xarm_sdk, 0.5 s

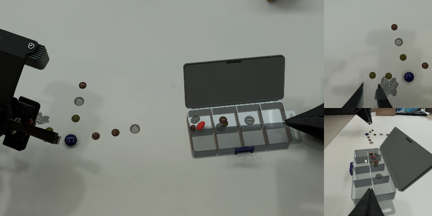R 354 -184 29, 9 97 -22, 100 -9 0, 0. L 357 177 41, 42 -19 -89, -40 -92 1, 18. Camera 5 0 695, 49 -1 -87, -1 -100 0
right.set_servo_cartesian([353.9, -184.1, 29.5, -179.3, -77.1, 84.2])
right.set_gripper_position(0)
left.set_servo_cartesian([356.6, 177.4, 41.2, 179.6, -27.3, -23.2])
left.set_gripper_position(169)

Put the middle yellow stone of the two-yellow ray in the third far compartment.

right.set_servo_cartesian([350.4, -186.2, 17.2, -176.8, -73.4, 82.5])
left.set_servo_cartesian([364.2, 174.6, 12.4, 179.7, -27.2, -23.1])
left.set_gripper_position(163)
